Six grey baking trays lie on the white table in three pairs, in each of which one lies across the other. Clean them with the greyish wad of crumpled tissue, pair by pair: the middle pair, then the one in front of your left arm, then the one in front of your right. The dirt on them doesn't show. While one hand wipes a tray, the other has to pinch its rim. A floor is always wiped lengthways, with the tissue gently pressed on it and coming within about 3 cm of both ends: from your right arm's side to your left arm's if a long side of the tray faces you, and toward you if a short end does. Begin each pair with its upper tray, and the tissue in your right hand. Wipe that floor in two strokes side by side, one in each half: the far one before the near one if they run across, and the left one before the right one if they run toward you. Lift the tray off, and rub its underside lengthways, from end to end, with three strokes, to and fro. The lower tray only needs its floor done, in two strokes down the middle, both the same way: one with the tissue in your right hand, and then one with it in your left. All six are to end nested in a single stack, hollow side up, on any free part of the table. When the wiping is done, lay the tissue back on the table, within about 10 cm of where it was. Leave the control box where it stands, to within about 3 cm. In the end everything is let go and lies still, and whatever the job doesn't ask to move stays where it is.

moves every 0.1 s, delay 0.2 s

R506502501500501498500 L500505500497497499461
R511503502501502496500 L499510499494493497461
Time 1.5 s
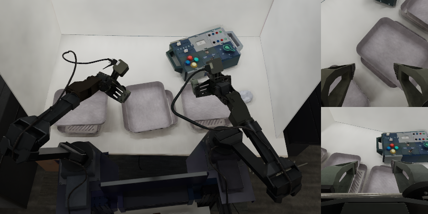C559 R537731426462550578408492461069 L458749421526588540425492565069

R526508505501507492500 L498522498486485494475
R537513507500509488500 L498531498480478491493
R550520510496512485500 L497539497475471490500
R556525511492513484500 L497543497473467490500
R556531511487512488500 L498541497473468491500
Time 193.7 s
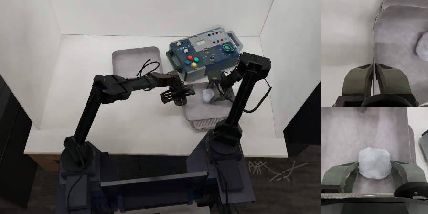C559 R552791441441580489515497401055 L525791429532595499406532489002

R456501493499501500490 L498504498
R456501494 L498504499
R466501494 L497505498
R476502495 L498504499
R483502496499501500490 L497504499
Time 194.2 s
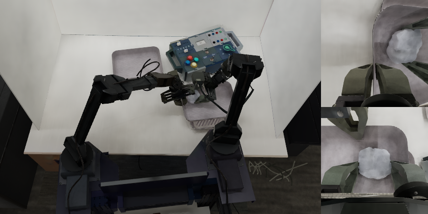C559 R535791439441580490514497401055 L525791429532595499406532489002

R489501497 L497505498
R493499496 L498504498
R499490497 L498504498
R504482498 L498504498
R514477500 L498505498
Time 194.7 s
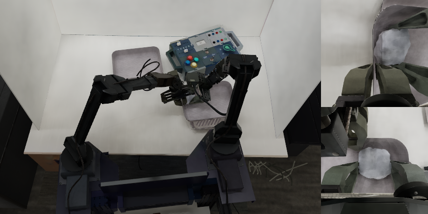C559 R530791438441580490513497401055 L525791429532595499406532489002

R525475504 L498504498
R520482506 L497505499
R510492505 L497504499
R502498505 L497503499
R500501505 L497505498
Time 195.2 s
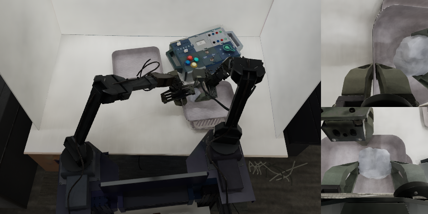C559 R536784437441580488513496401055 L525791429532595499406532489002

R500500500 L497505498
L497505498
L498504498
L497505499
L497505498
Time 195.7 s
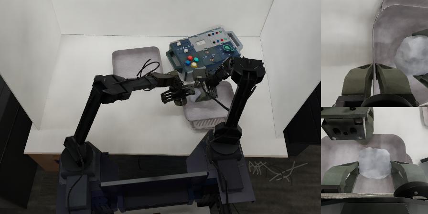C559 R537784437442580489513496401055 L525791429532595499406532488002

L497504499
L496505499
L497505498
L496505498
L497504499
L497504499
L497504499
L496504498
L496504498
L497504499
R507498498 L497504499
R515496496499499500490 L497504499
R536494490 L497504499
R553493486499501500490 L496504499
R564498484500503500490 L496504498
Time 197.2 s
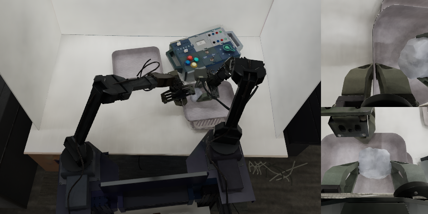C559 R539783436441580488514496401055 L525791429532595499406532488002

R566504482500503500490 L497504499
R556508483499502500490 L496505498
R547510487499502500490 L496504498
R531514493 L496504498
R521517496 L496504499
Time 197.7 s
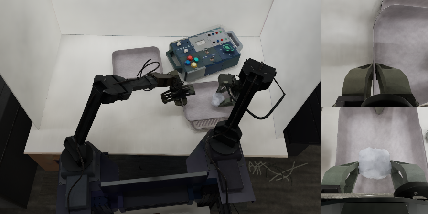C559 R565783429440580491510496401055 L525791429532595499406532488002

R512517500 L496504498
R507516501 L497504499
R505510501 L497504498
R504506501 L497504498
R503503501 L497504499
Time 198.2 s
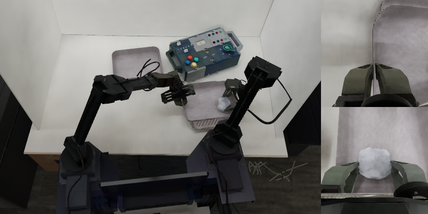C559 R571789427440580491510496401055 L525791429532595499406532488002

R502502501 L497505498
R502502501 L496504498
R502502501 L497504499
R502502501 L496503499
R502501501 L496504498
L497504498
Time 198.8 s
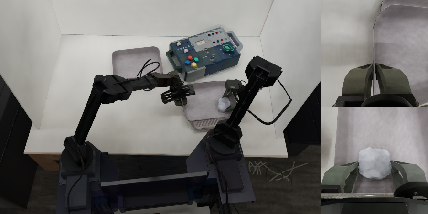C559 R571790428440580491510496401055 L525791429532595499406532488002

L497504498
L497504499
L497504498
L497503499
L496504498
L497504499
L497503499
L497503499
L497503500
L497503499
R499502500 L497503499
R499506500501501500490 L496503499
R499506500 L497503499
R499505499 L497504499
R496504497 L496504499
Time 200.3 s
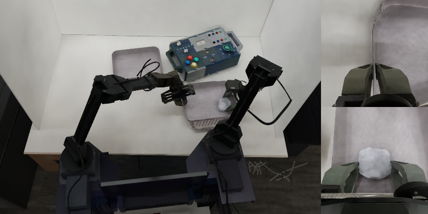C559 R572791428441580492510497401055 L525791429532595499406532488002

R494503495 L496504498
R480503489 L496504499
R467502486 L496504498
R469501487 L497503499
R465501488498498500490 L496503499
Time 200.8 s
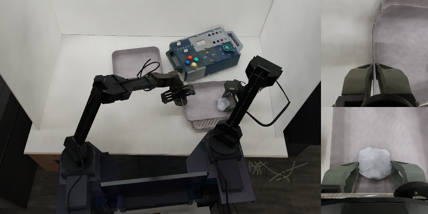C559 R570792428441580494508499400055 L525791429532595499406532488002

R461500488 L497503499
R456501487 L497504499
R454501488498498501490 L497504499
R455502489 L497503499
R456502489 L497503499
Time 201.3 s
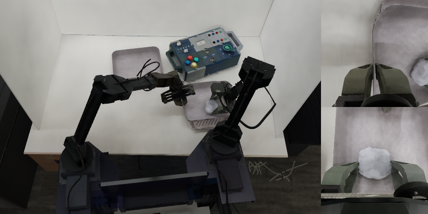C559 R556791425441581493510499401055 L525791429532595499406532489002

R456501489 L497504499
R455501487498499500490 L497504499
R466501489 L497504498
R476501490 L497504498
R484502492499500500490 L497504498
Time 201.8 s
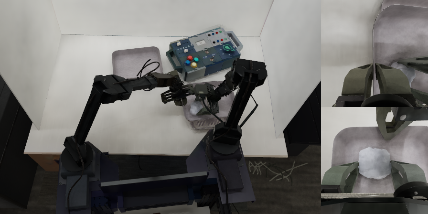C559 R537792423441580492512498401055 L525791429532595499406532489002

R490501494 L497503499
R494500494 L497504498
R498491494 L497504499
R502482494 L497504498
R514477496 L498503498
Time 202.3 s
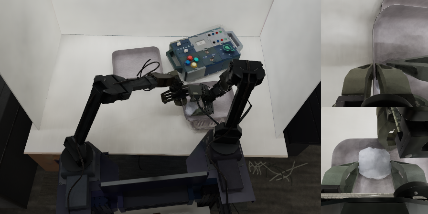C559 R532791422441581492512498401055 L525791429532595499406532489002

R524476498 L497503498
R520484501 L497504498
R510494501 L497504498
R502501500 L497503499
R501503501 L498503498
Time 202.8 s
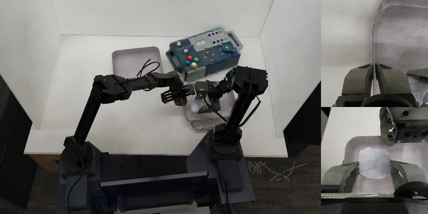C559 R538784421441580490512497401055 L525791429532595499406532489002

R500500500 L497503499
R500500500 L497504499
L497504499
L497504499
L497504498
L497504499
L497503499
L497504499
L498503498
L497503499
L497503499
L497504499
R505495500 L497504499
R509489500 L497503499
R522473503500500501490 L496495498
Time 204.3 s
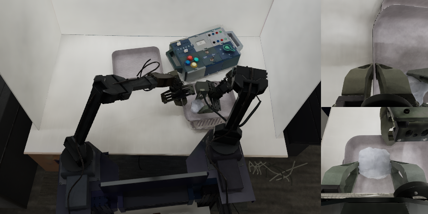C559 R539784421441580490513497401055 L525791429532595499406532489002

R533460506 L494488499
R545452507 L482475500
R550450507501500499490 L470463502500501501499
R545454508500502499490 L449459509
R538459508500504500490 L433459517
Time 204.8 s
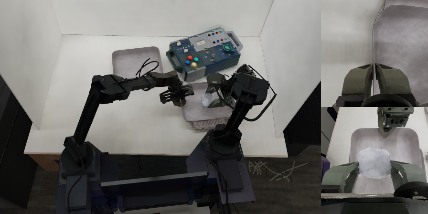C559 R551770422440579491512497401055 L522789427530595497405529489002

R519466511500512504490 L425460519498497494499
R505469512499520508490 L424459518496497491499
R489470516497529514490 L435460514493496485499
R477470518496535519490 L445462511491495480499
R469470519494537524490 L456464511491495474499
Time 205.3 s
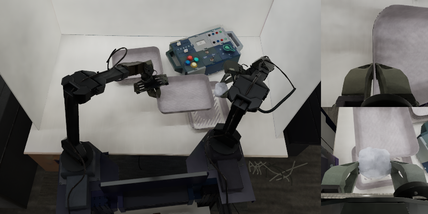C559 R561754426434575501493495400055 L492776431534594492406533489002

R467470519492535527490 L464465511492496470499
R466469519489532531490 L473469512495496468499
R466469519488529533490 L479472512498495467499
R465469519485525536490 L487476512501495466499
R463469519483520538490 L491480512502495466499
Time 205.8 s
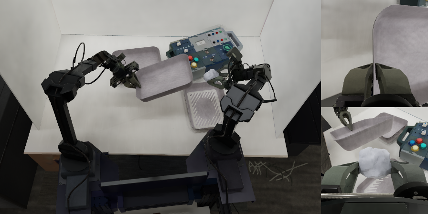C559 R549741435420550533448469420055 L473764436568572484426565481002

R463469518480515538490 L495483514505494465499
R464469518478512539490 L498484515507494465499
R464470517476508539490 L502486516509493466499
R465470517476505539490 L505487516511491467499
R465471518475501537490 L508490515512490471499
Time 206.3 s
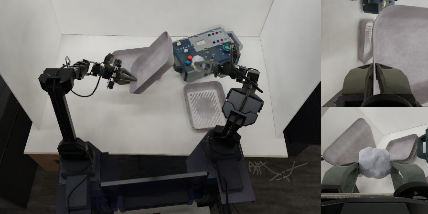C559 R534728443414515548461421454055 L470758441595532493467593485002

R466472517474499536490 L508491514512490475499
R468474515476498532490 L507492511509493482499
R469475514480497528490 L506493506506495488499
R467479510486497520490 L504493503504497493499
R464480507490498514490 L501494502503498496499
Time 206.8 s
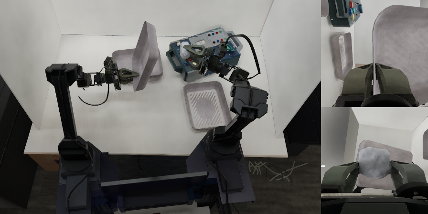C559 R519717449414487550511401492055 L473757447600498507502600499002

R462482502495498508490 L500494500502499497499
R463484500499499504490 L500494499501500497499
R472486499 L500494499
R480488499 L500494500
R489491500503500499490 L500496500
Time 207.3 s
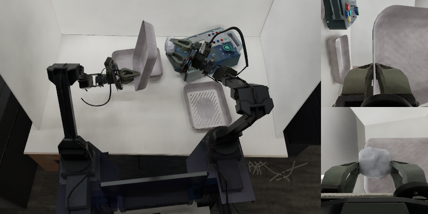C559 R506712450416480551527404507055 L474757447600495508505600501002

R494492500503500499490 L500497500
R498493501504500500490 L500498499
R497492500504499500490
R497494500503499500490
R497495501
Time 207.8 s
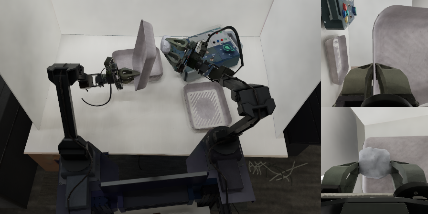C559 R501711450416480551527404507055 L473755447599493509507600502002

R497496500
R497498499
R498499500
hold
hold
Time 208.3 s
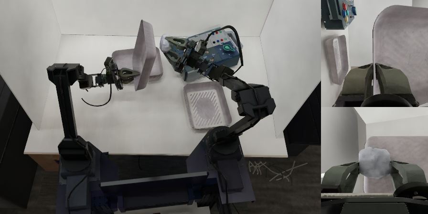C559 R501709450416479550527404505055 L473755447599493509507600502002

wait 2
R497499499
R494499499
R492499499
R493498500
R494498501
R494499501
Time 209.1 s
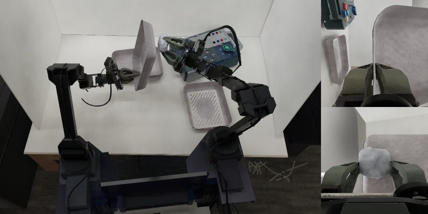C559 R498709450416479549527404505055 L473756447599493508507600502002

R494498500
R494498500
R494498500
R494498501
R495498500
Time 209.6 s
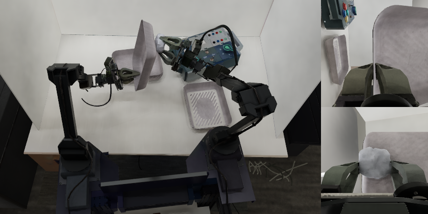C559 R495708449416479550527404505055 L473756447599493508507600502002

R494499500
R500500500
R500500500
hold
hold
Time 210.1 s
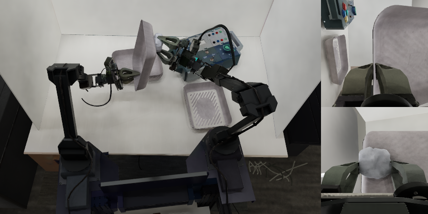C559 R493707449416479550527404505055 L473755447599492508507600502002

R498499501
R494497501
R492497500
R492498498
R492509498 L502501499
R489521496 L502501499
R486533494 L503501499
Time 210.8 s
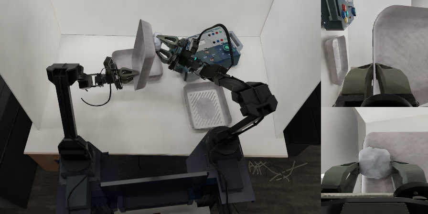C559 R493707450417479551527404504055 L473755448599492509508600502002

R483541491499497500490 L502500499
R483544490498497500490 L503500499
R482545489498497499490 L502501499
R482545488498497499490 L502501499
R481545486498496499490 L502501499
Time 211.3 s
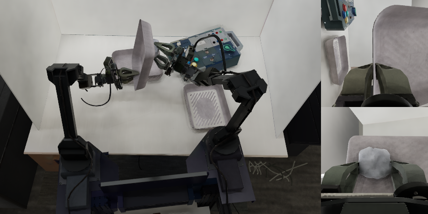C559 R489720452418477553528404502055 L473755447599493509507600502002

R482544485498496499490 L502500500
R481544484499495499490 L502500500
R481543484499495499490 L502499500
R481542484499495500490 L502499500
R480541485499496500490 L502499500
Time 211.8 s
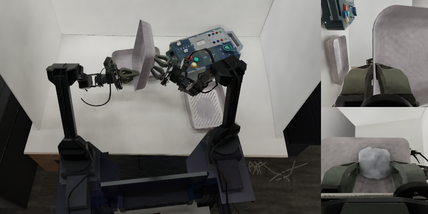C559 R485739452418478554527404503055 L473755447599493509507600502002

R482532486500496500490 L502500500
R485525486500495500490 L502499500
R486519487500495500490 L502498500
R492500487500496499490 L502499500
R498481488500496499490 L502498500
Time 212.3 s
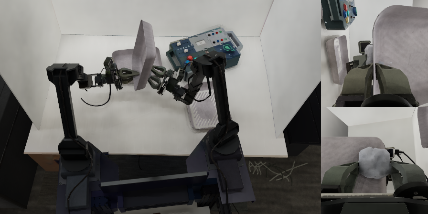C559 R482754451418479554528404504055 L473756447599493509507600502002

R506458490501496500490 L502498500
R512440490501496501490 L502500500
R516431491501497501490 L502502500
R518432491501497500490 L502502500
R519435492 L502502500
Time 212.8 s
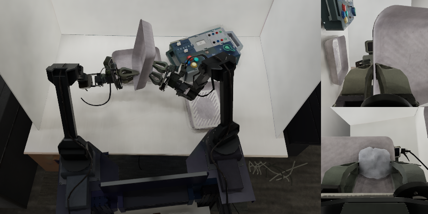C559 R484742451418479553527404505055 L473755447599493509507600503002

R521437493 L502502500
R520440495 L501502500
R518440497 L498501501
R513454499 L498502502
R508467499 L498501501
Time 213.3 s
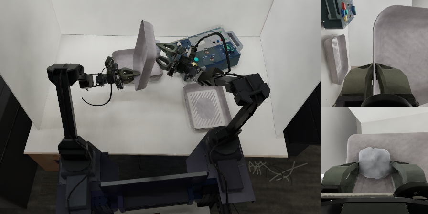C559 R492715450416479550527404506055 L474755447599493508507600503002

R499493499 L498501501
R492512498 L498501502
R486529497 L498500501
R483540494
R482545493498498500490
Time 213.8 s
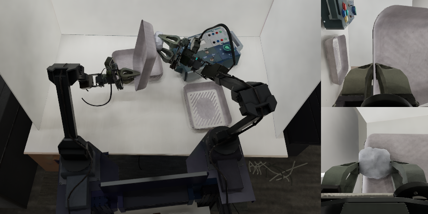C559 R494707451417478551527404503055 L474755447599493508507600502002

R487533492498498500490
R487532491498498500490
R486538490498498499490
R483543489498497499490
R487532488498497499490
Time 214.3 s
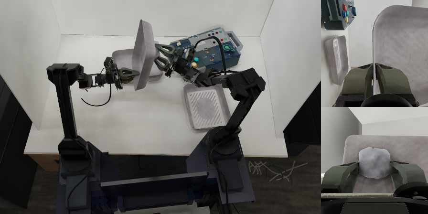C559 R489722452418477552528404502055 L473755447599493509507600502002

R487532487498496500490
R485537487498496499490 L502500499
R483543487498497499490
R486529488499497499490
R486529488499497500490
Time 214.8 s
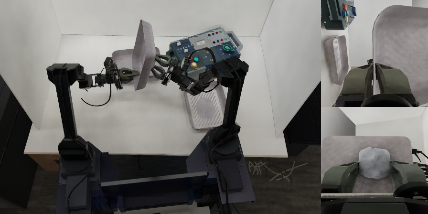C559 R486737451418478553528404503055 L473755447599493509507600502002

R485532489500497500490
R484534489500496500490
R486527489500496500490
R487522489500497500490
R490512489500497500490
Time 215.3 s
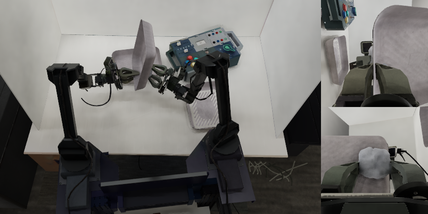C559 R482752450418479553527404504055 L473755447599493509507600502002

R493505490500497500490
R503500491500496500490
R511498492500496499490
R513497492500497499490
R519489495 L497501501
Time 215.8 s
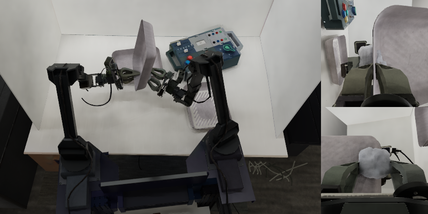C559 R482756450417478552528404504055 L474755447599493508507600502002

R524480497 L494500503
R520483499 L494500503
R511491498 L494500503
R502496495 L495500502
R499496494 L497500501
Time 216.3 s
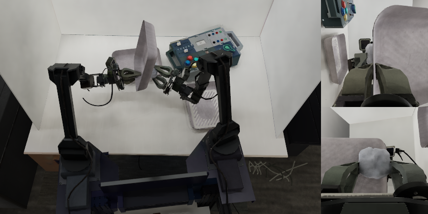C559 R488752450417478551527404503055 L475755447599493507507600502002

R500500500500500500490
R500500500
hold
R502500499
R502499498
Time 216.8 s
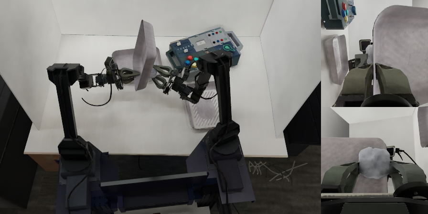C559 R487752450416478550527404503055 L474755447599493508507600502002

R503500499
R502499499
R502500499
R502500498
R501499499
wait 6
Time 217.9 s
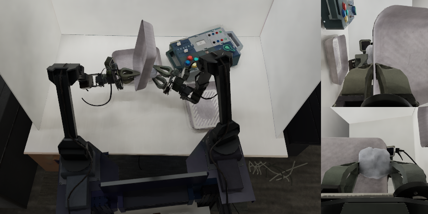C559 R488752450416478550527404504055 L474755447599493508507600502002

R508502501 L496501505500500505499
R516504502 L491502511499500510499
R537510502501500497490 L478503526499499522499
R554517500502500494490 L467503540499499532499
R568522489508500486490 L457504551499499542499
R571524476514498479490 L451505557499499547499
R567522467519496474490 L449504560500499549499
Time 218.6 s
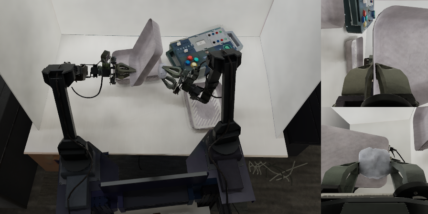C559 R502755450415481549522402499055 L467759455597521506479598493002

R562519463521495473490 L449503560501500550499
R552516466522494474490 L455502555501501545499
R545515469521493474490 L462505549500501540499
R539514472522490473490 L472514540500502532499
R539514475522489472490 L476523534500501527499
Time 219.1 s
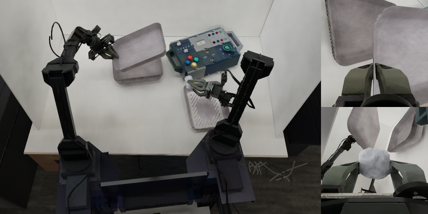C559 R531762439410500543484407468055 L445762477560580502421560486002

R538513477523486470490 L485531525501501517499
R539513480524485467490 L493534517503501510499
R539512481523481466490 L498525512504500505499
R540512482522479465490 L502515509504500502499
R540512483520475464490 L503508506
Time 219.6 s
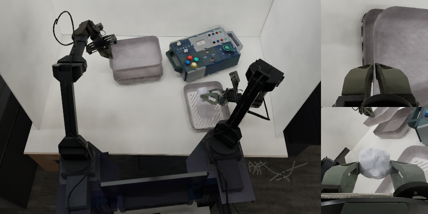C559 R546766427409529530459440431055 L436775486534594497407533485002

R540511482518473465490 L502503505
R538511484514473468490 L503499505
R536509486511474471490 L503499504
R530508489508478477490 L503498505
R525506492506480482490 L503498505
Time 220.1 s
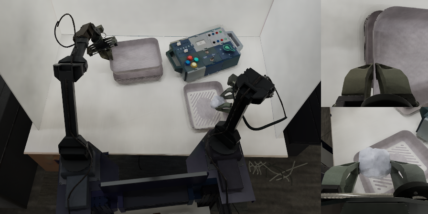C559 R561771418426567510473485405055 L436779487533594498407532485002

R518505496503486488490 L503498504
R513503499502491492490 L502498503
R507501502500496496490 L501498503
R505501503 L500498502
R503500505 L500499502
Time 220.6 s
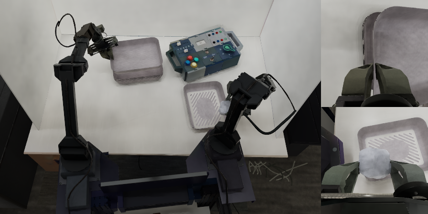C559 R569773413441581500495496400055 L437779488533594499406532486002

R502501504
R502500505
R503500505
R501501503
R500501502
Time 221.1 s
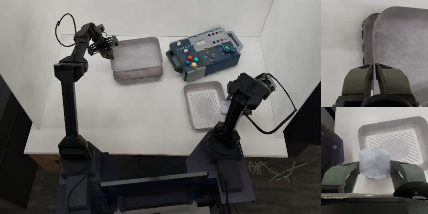C559 R570773414443582500496497400055 L437778488533594500406532486002

hold
hold
hold
hold
hold
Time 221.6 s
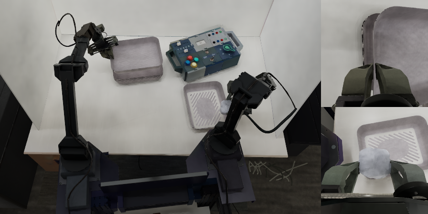C559 R570773414442582499496496400055 L437778488533594500406532486002

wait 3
R495504503501500501490 L499509500500500502499
R489508508 L498517502501501503499
R476518515 L498523501
R464527519 L498526499500501502499
R462528518 L499525497
R466525516 L499522496
R476518510 L500514496
